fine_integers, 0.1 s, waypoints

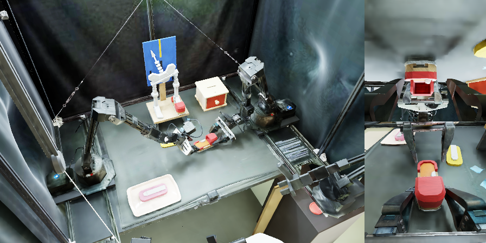R -29 -135 33, -9 94 -34, 100 9 -1, 50. L -32 -42 43, 8 -78 -62, 99 10 0, 62. Camera -826 349 1153, 63 -26 -73, -38 -92 0
-2926,-13535,3344,-13912,-15029,-9587,4995,-3204,-4198,4264,15825,17608,-7659,6167

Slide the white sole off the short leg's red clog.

-2937,-13499,3439,-13875,-15067,-9636,3028,-3523,-4340,4557,15854,17494,-7746,6220
